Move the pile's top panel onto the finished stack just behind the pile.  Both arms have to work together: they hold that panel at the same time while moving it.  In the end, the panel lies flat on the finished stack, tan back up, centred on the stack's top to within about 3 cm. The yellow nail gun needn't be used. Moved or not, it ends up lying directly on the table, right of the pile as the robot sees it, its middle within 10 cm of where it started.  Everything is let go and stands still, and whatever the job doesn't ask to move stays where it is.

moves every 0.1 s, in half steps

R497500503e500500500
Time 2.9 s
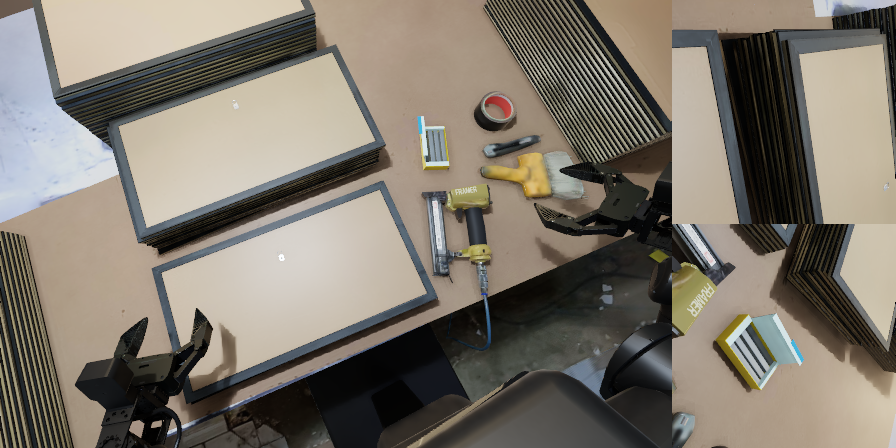C576 R601657307438557554564497577095e624639192 L419663245486558580598499518095e477650139

R488496508502500504500e503500503
R475492515503500508500e504498504
R466492520503500511500e507498507
R456490525503500514500e510498509
R446490527504500517500e512496511
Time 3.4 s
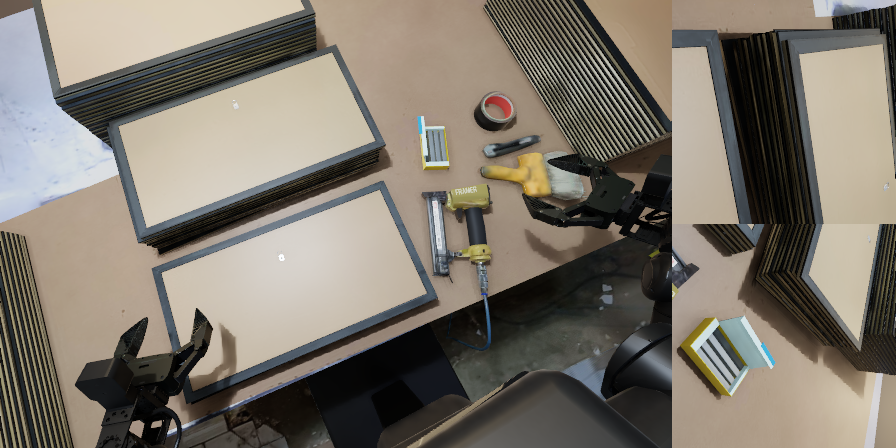C576 R593655312433549557565500576095e626638193 L419663245486558580598499518095e477650139

R439490525501502520500e515496513
R435490524498502520500e516494515
R429494522495504523500e518494516
R424498518493504523500e518494516
R425506511487504523500e518494519
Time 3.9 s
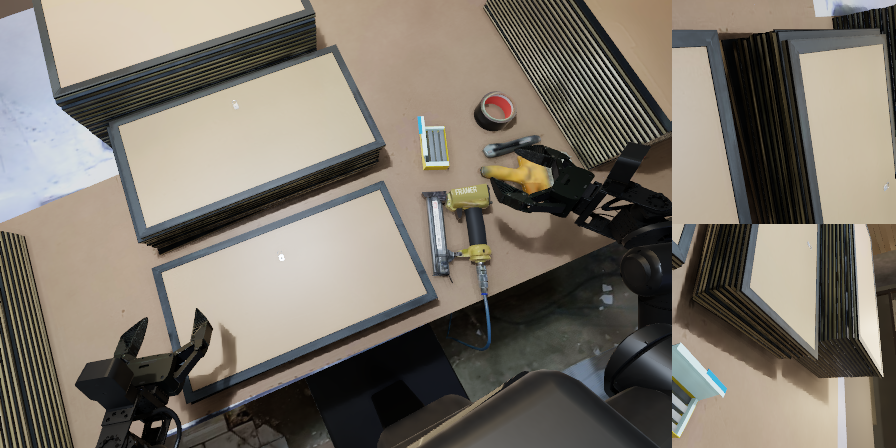C576 R575652319427535559567517572095e630637197 L419663245486558580598499518095e477650139

R425510505483506522500e519492520
R428518496478506521500e519492520
R427526485475504518500e519492520
R431534478471504514500e519490520
R435540468468504511500e518490522
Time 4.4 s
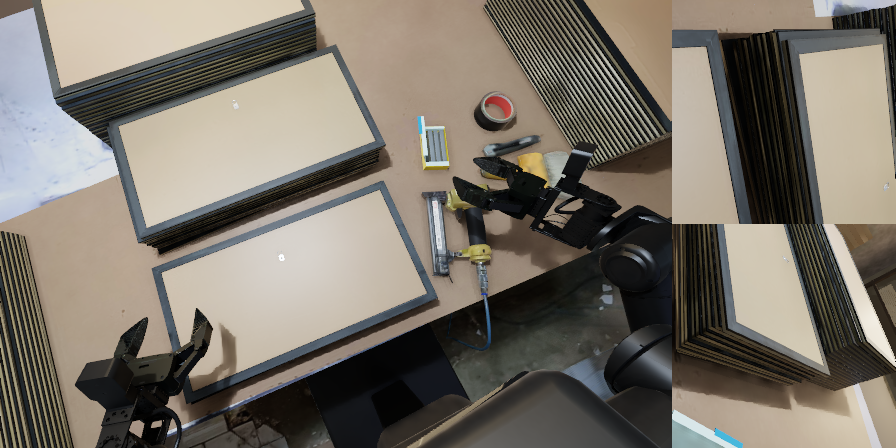C576 R557657316425535556566544561095e634635202 L419663245486558580598499518095e477650139

R439544460465504509500e518490519
R444550449463502505500e515490519
R449550443463498502500e515492519
R456548438465498500500e514492518
R465544438467498497500e513490515
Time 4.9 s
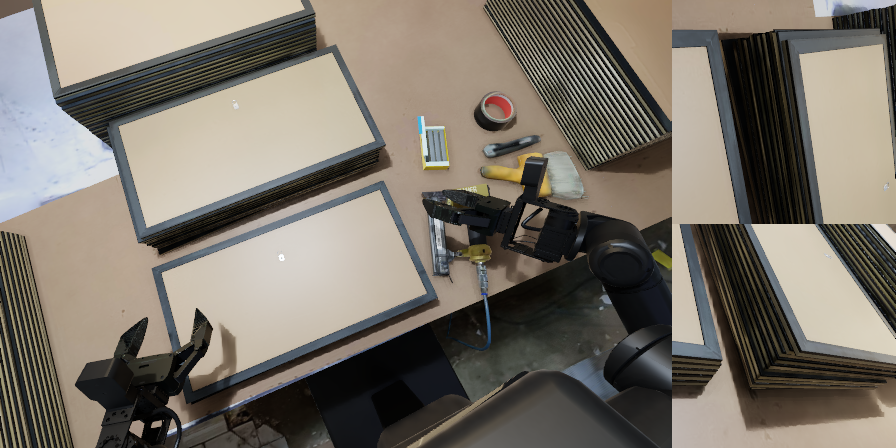C576 R544669303425549544566563541095e638633206 L419663245486558580598499518095e477650139

R470542438471496496500e512492514
R477538439473496494500e510492512
R482532443476496494500e509494511
R488526454481496497500e508494510
R491518465487496496500e506496505
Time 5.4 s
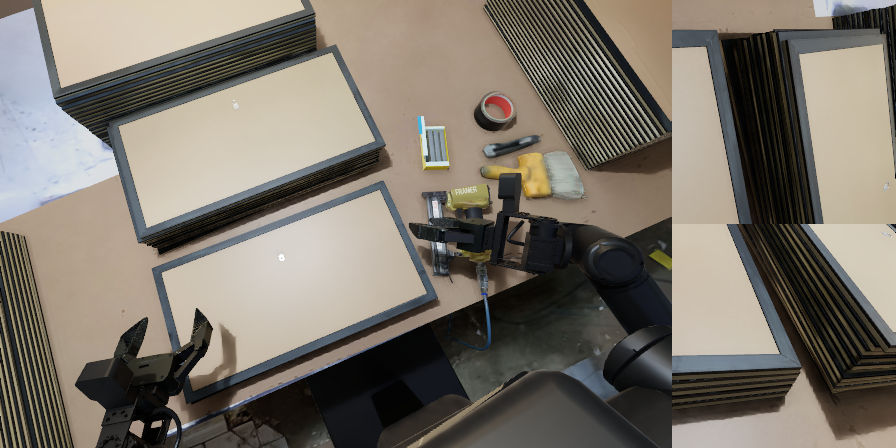C576 R539677290426559532567568530095e640632209 L419663245486558580598499518095e477650139

R498512479491498498500e503498506
R498504490e501498501
hold
hold
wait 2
R499504499500500500481 L491502492504498490487
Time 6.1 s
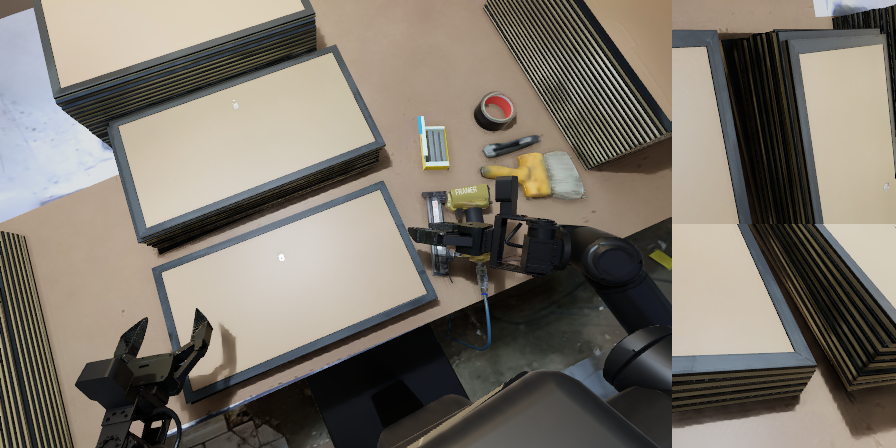C576 R539678287426561529567568528094e640631209 L419663244487558580598498518094e477650139

R497504497500500500481 L482504487507494477487
R497504497500500500484 L474504484507492477489
R497504500500500500473 L472504486506492481481
R496506499500500500479 L475506483505492483485
R497506500500502500485 L475508483506494481489e486498501
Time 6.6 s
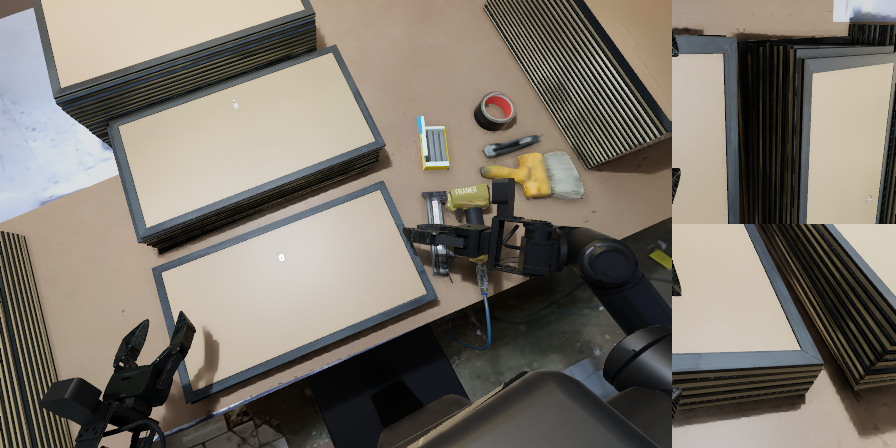C576 R538680287427562528568568528061e640632209 L415664241493555583595478522072e476651143

R497504500500502500493 L477506484505494483495e484496496
R497504500501500501485 L469510480504494484486
R497504500501500501486 L474510484506494484487
R499506499500502500490 L475512483506494481489
R499506499 L478510485506494481495
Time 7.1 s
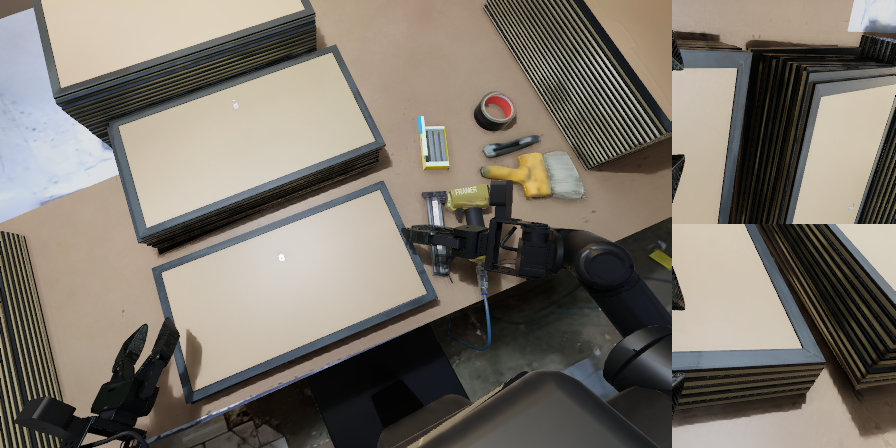C576 R538681286427561529568568528044e639632208 L409667236498552585589462525058e473651144

R500506500 L477512487505494483486
R499506501 L480514487506496484487e484494494
R499506501 L480514487506496484489e484494491
R499504501 L476518481504494484495
L485510489502496489500
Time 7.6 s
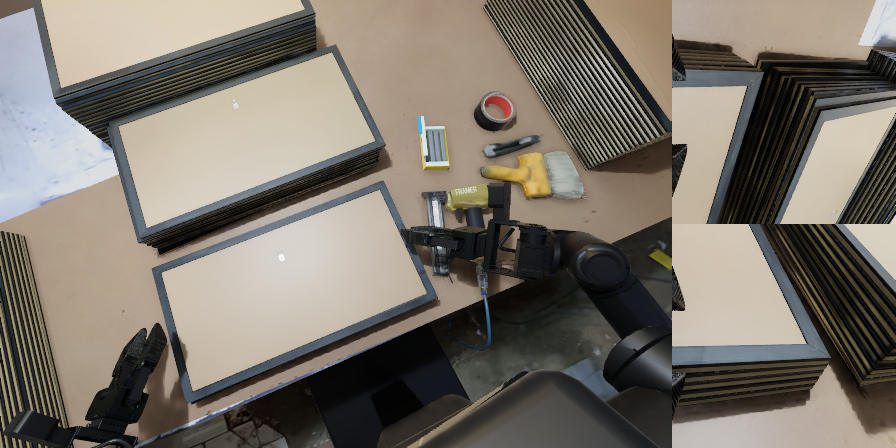C576 R538683286427562529568568528044e639632208 L405671233502548588582449526044e470651144

R494500500 L490508493502496491500
R490500499 L491510495504496490500
R489498498 L491514495504498487500e490494491
R489498498 L493512496504498490500e488492486
R490496499 L488514489501496493500
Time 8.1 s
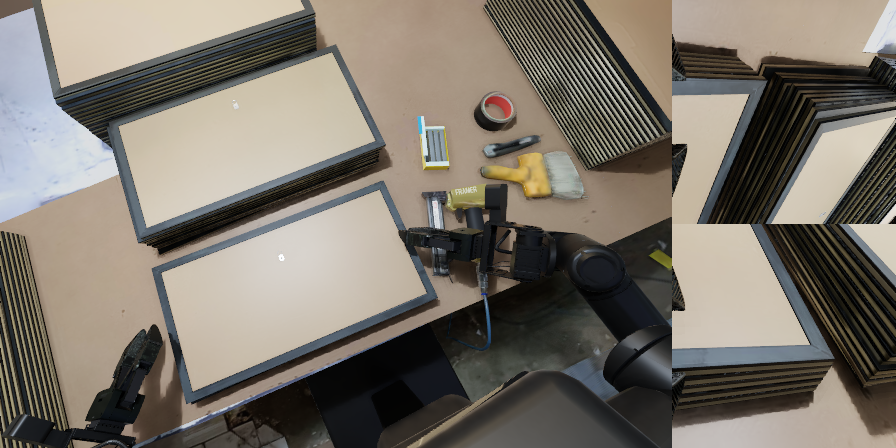C576 R536684286427562529569567527044e638633207 L403673232504545589576441526044e468650143

R489496498 L492514490502496491500
R487496496 L493510493502498491500
R487496496 L494506497501498493500
R490496496 L494504497501498496500
R490496496 L496504499503498494500e491492486
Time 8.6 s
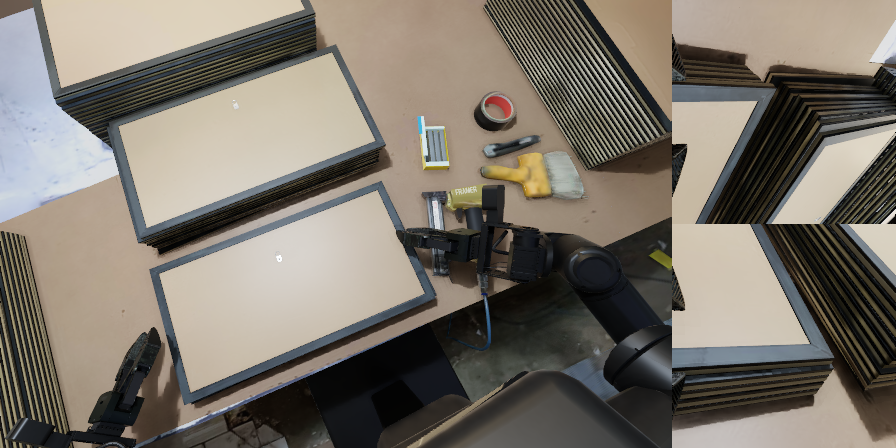C576 R535684285427562530569567527044e637634207 L402676232505543590572436526044e467650143

R488496495 L496506499503498494500e489490485
R487496496 L494512492500498494500
R487494496 L497510494501498493500
R490494496 L497508497501498493500
R488494495 L496506499503498494500
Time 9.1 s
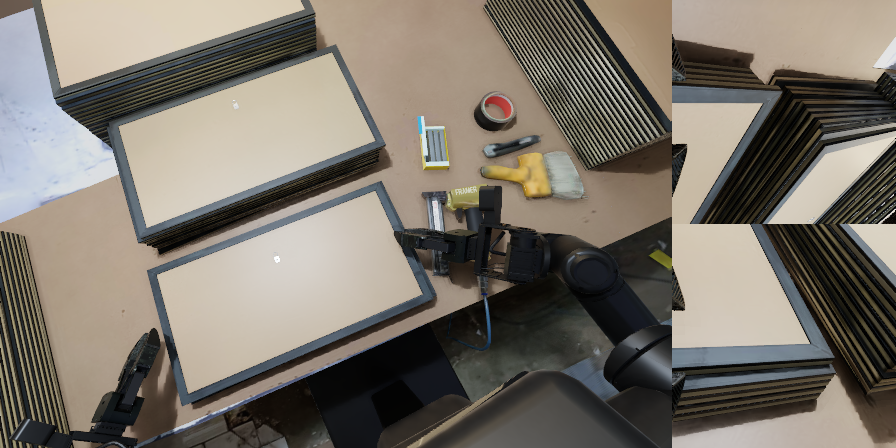C576 R534684285427562530569567527044e637634207 L401678231506542591568431527044e466649142

R488496495 L496504499503500494500e490492488
R488496495 L496506499503500494500e489490485
R489496498 L495512493500498494500
R487494496 L498512496501498493500
R490494496 L499506499
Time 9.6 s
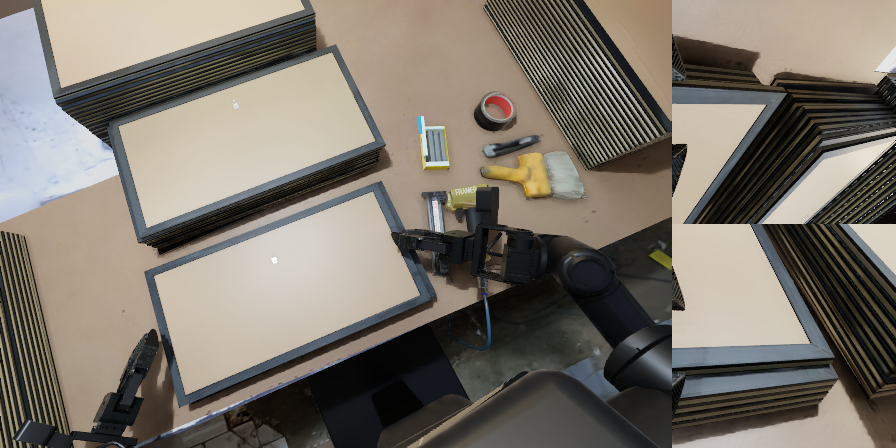C576 R532684284427562530569567527044e636635207 L400680230507539592564428526044e464648140

R493496496
R494496497 Le495494490
R494496497 Le495494490
R494496497 L498506496
R494496497 L500504497
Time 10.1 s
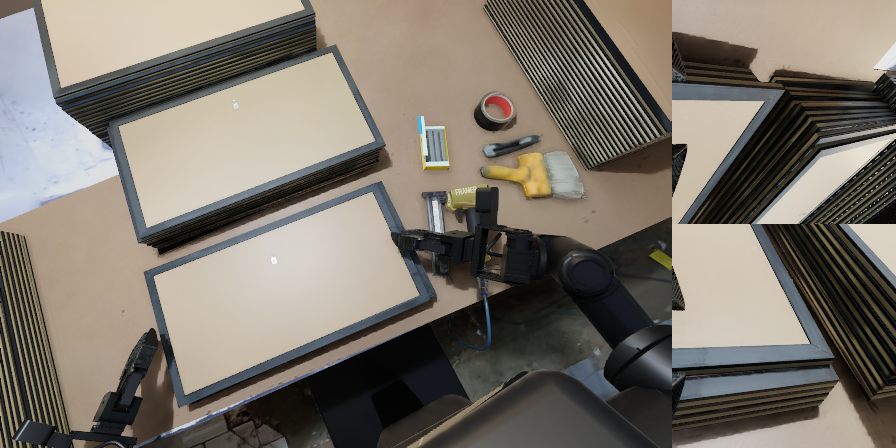C576 R532684284427562530569567527044e636635207 L400679231508538592563427525044e464647140

R496496499
R496496499
R497496500
R497496500
R497496500
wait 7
R509500502 L501512499
R516500506 L504524498
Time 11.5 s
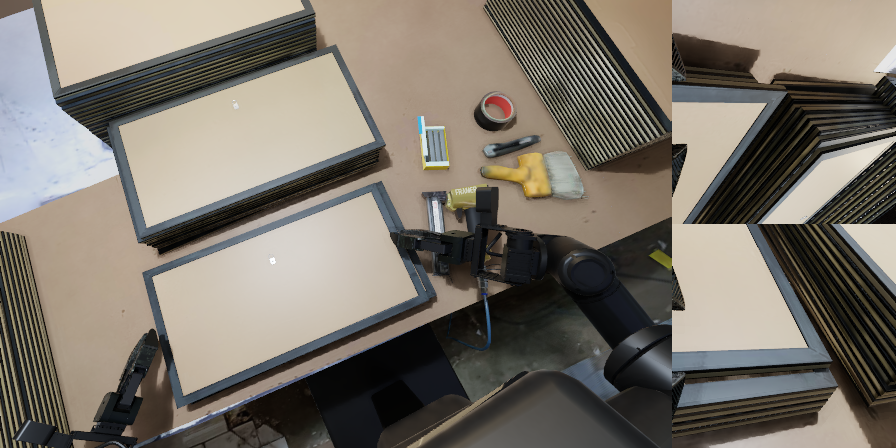C576 R531683284426561529568568528044e636635207 L400680230507539592564428526044e464647139

R522504509 L508532497
R519508506 L507522498
R523508507 L507520498
R527508511 L504524498
R527510511 L504526498e502494489
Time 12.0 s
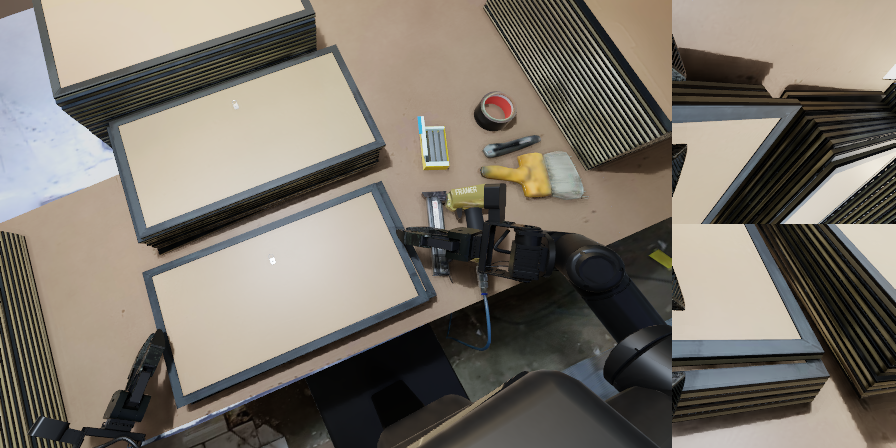C576 R535682286426560529567569528044e638633207 L401686230507539592564428526044e465647138

R526512510 L516516504e508498488
R529516510 L524510506
R523514510 L520504508
R517520505 L512502505501498499495
R513526504 L509500505501498499495
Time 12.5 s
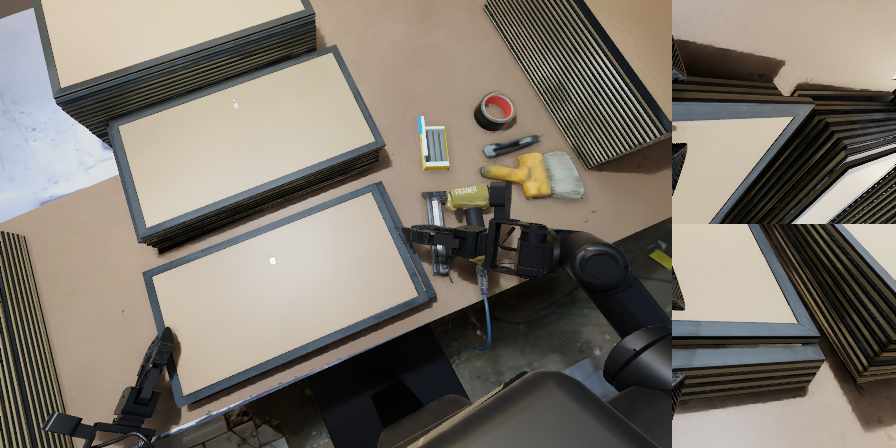C576 R539684287426560529567568528044e639632207 L404688231507539592564427526042e468647137

R511530502 L507498504501500499460e501496490
R509528502 L504498501501500499460e495492487
R506518503 L501498499500500500469
R506510503 L500498500500500500470
R504506504 L499486501500500500470
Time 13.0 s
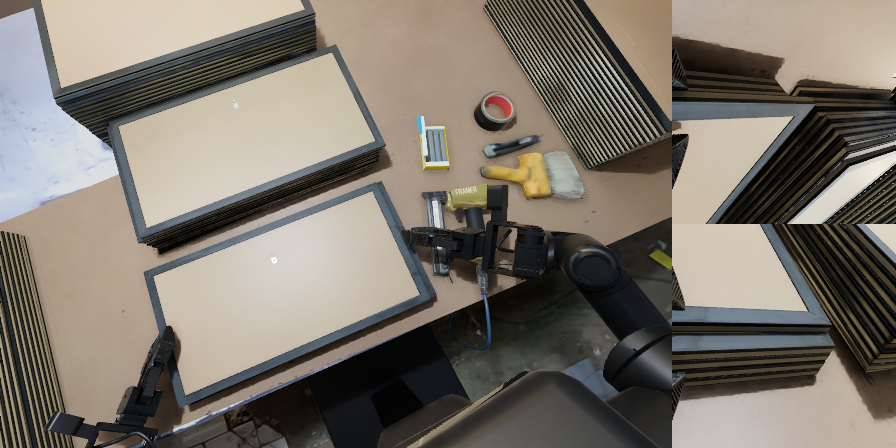C576 R539688287426561529567568528044e639633207 L405688231507539592563427526031e468647136

R506504505 L499474501500500500470
R506504505 L499472501
R506506505 L503472506
R506506505 L509472508e500496492
R507506504 L512472511e499494489
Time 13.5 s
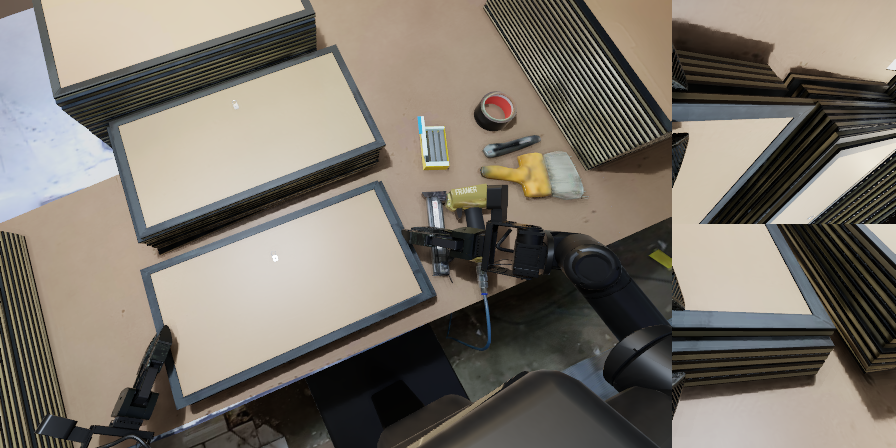C576 R539688287426561529567568528044e639633207 L406682232507539592563427527029e468646135

R507504504 L517486508500502500472
R507504504 L524492509500502500472
R506506503 L530494511501500501472
R507506504 L532494513
R507506504 L529494513e512496487
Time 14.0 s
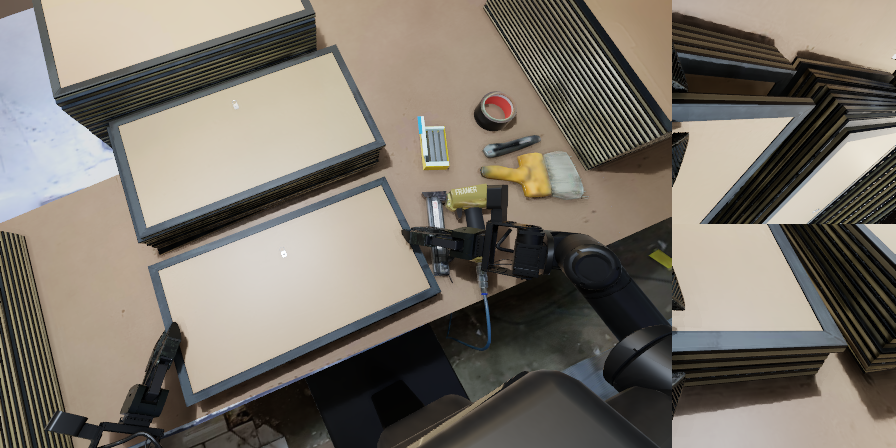C576 R539688287426561529567568528044e639633207 L412680234506539592563427527029e472647134

R506504503 L528494514e508492483
R506504503499500499460 L519500506
R506504503499500499460 L509498502
R501498501500500500464 L507498504
R500498500500500500467 L509496505e492490488
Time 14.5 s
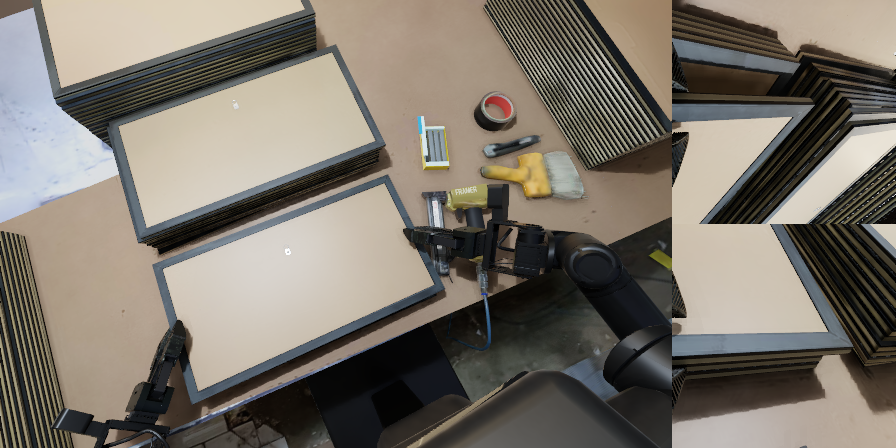C576 R540689287427562529568568527034e639633207 L413681234505540592564428527028e473646132

R500488500500498500467 L507494504e489488485
R500480500500498500467 L507496501
R500476503 L507494504
R499476501 L506492505
R500478500 L506492505
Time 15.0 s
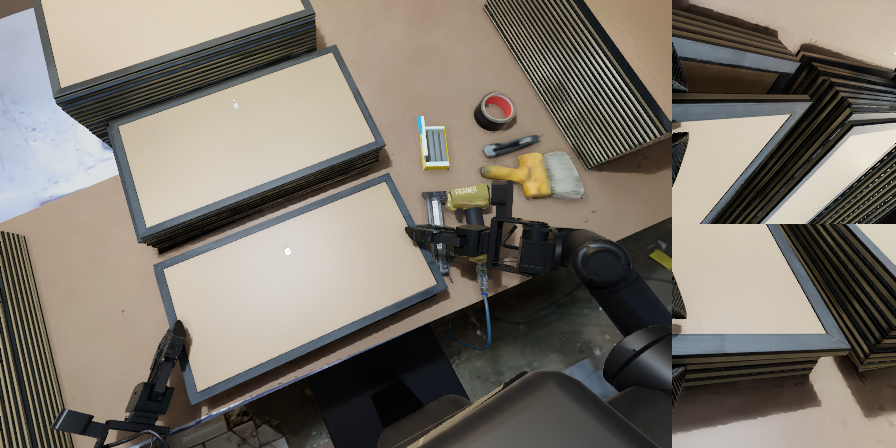C576 R540685288427562529568568527033e640632208 L413680234506540592563428528029e472644130

R499480499 L504492504e490492491
R499484499 L504492504e490490488
R499480499 L506490503
R499472499 L509486502
R497466500 L506478503
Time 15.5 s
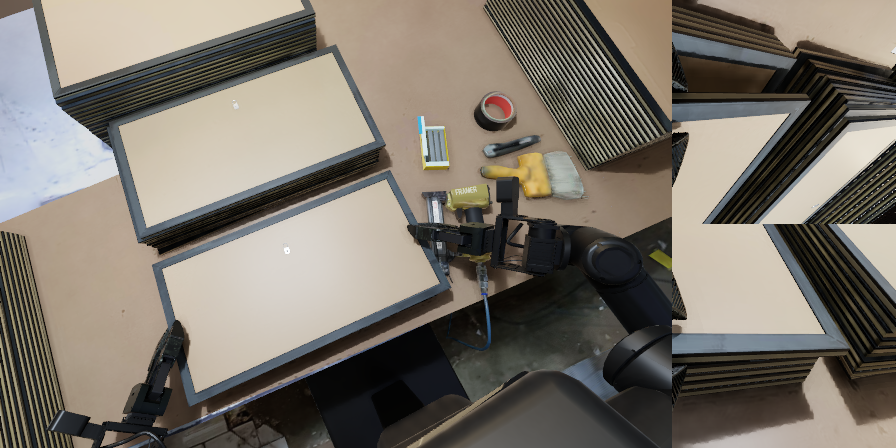C576 R541680288427562529568568527032e641631209 L413678234506540592563428528029e470643128

R497466500 L506476505
R499478499 L506484505
R497490497 L506490505e493496496
R497496497 L506494505e494494495
R497496497 L506494505
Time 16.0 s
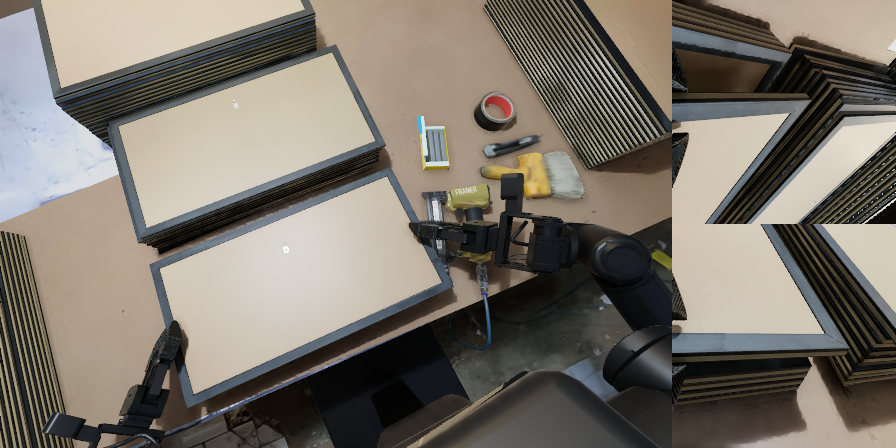C576 R541677288427562529568568527031e642630210 L413676234506540592563428527029e470642128

R497496497 L506496505
R497498497 L506496505
R497498497 L507496504
R497498497 L507494504
R497498497 L507494504
R497498497 L506494505
R497498497 L506494505
L506494505
L507494504
L507496504
R499486499 L506482505
R499474499501500501490 L507470507
R499468501 L506462508506502500490
R499476501 L506468508506502500490
